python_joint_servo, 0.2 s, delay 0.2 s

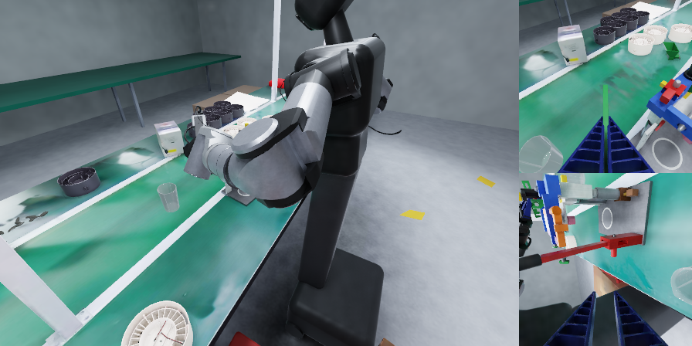R joints 21 -44 -18 -121 -109 87 -83, 174 -188 194, 13 86 -49, -6 -49 -87, 24. L joints 18 77 0 -124 -59 -17 -28, 380 226 245, 65 -64 -40, -71 -71 -2, 6. Camera -163 769 644, 41 -72 -56, -87 -50 0
right.servo_j([0.367, -0.759, -0.322, -2.105, -1.903, 1.514, -1.440])
right.gripper.move(0.024)
left.servo_j([0.317, 1.345, 0.004, -2.162, -1.036, -0.305, -0.493])
left.gripper.move(0.006)

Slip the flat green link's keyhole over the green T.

right.gripper.move(0.023)
left.servo_j([0.135, 1.524, 0.002, -2.169, -0.986, -0.539, -0.539])
left.gripper.move(0.000)
